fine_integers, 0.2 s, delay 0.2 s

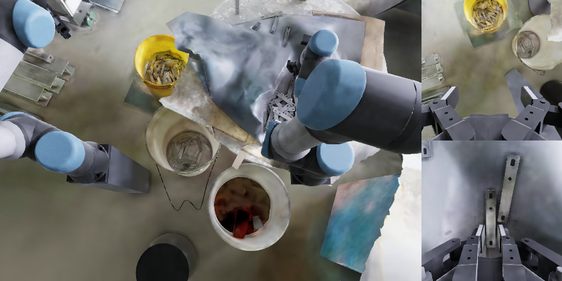R 344 -377 44, 15 -9 -98, -29 -96 4, 19. L 337 400 330, 5 0 -100, -66 -75 -3, 85. Camera -157 -30 1033, 24 -1 -97, 1 -100 1
34442,-37665,4439,30356,-4486,2542,1947,33742,39958,32968,-29251,10969,-746,8496

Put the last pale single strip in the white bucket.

34613,-37713,3933,30395,-4584,2396,1948,33741,39960,32961,-29250,10969,-744,8495
